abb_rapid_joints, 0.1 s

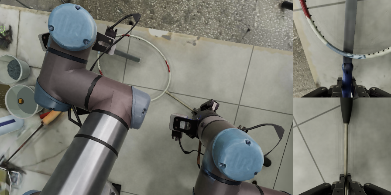R joints 87 -86 136 -141 -87 -68, 398 -75 33, 3 6 -100, -91 42 0, 7. L joints 80 -69 112 -132 -69 -91, 567 328 44, 5 36 -93, -99 15 0, 19. Camera 500 55 642, -13 6 -99, 18 -98 -9
T_ROB_R: MoveAbsJ [86.5,-86.2,135.6,-140.6,-86.9,-68.0], vmax, fine, tool0;
T_ROB_R: g_MoveTo 7.2;
T_ROB_L: MoveAbsJ [79.6,-68.6,112.1,-132.5,-69.3,-91.2], vmax, fine, tool0;
T_ROB_L: g_MoveTo 18.6;

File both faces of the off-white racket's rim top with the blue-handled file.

T_ROB_R: g_MoveTo 0.1;
T_ROB_L: MoveAbsJ [80.9,-68.2,111.9,-133.3,-69.9,-89.8], vmax, fine, tool0;
T_ROB_L: g_MoveTo 0.3;
